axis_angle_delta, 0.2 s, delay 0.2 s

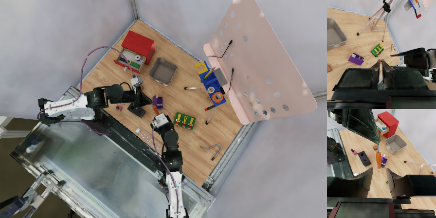R 230 -48 279, 46 81 -37, 88 -46 11, 43. L 265 39 309, 67 -67 -32, -42 -70 58, 4. Camera 170 -107 1087, 13 8 -99, 60 -80 1

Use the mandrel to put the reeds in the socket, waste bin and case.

right position: 0.0 0.0 0.0; rotation: 0.49 -0.65 0.58 0.1; gripper: 4.2
left position: -0.1 -0.1 0.9; rotation: -0.94 -0.34 0.00 1.9; gripper: 0.0
